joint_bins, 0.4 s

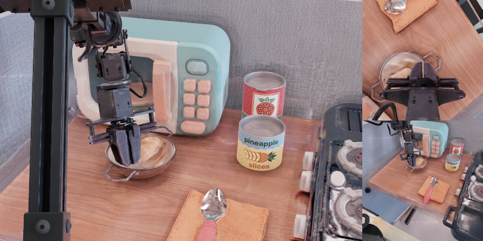R joints 19 39 -12 -6 83 -33, 348 98 41, -29 -23 -93, -79 60 9, 7. Camera -172 -142 413, 83 26 -49, 30 -95 0

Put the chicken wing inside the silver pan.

128 130 125 128 131 129 99
